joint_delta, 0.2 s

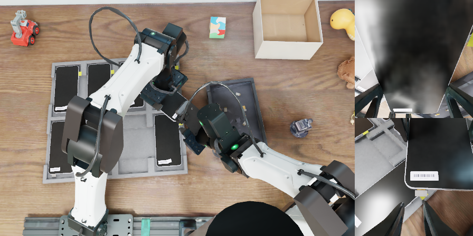R joints 39 88 34 9 -10 -7, 275 6 69, 44 57 -69, 77 -64 -3, 25. L joints -27 123 105 -74 6 -75, 355 58 94, -9 -7 -99, 76 -65 -2, 76. Camera 18 15 885, 33 1 -94, 0 -100 -2

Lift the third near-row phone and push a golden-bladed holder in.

R499492503502504506501 L501492487507495503484
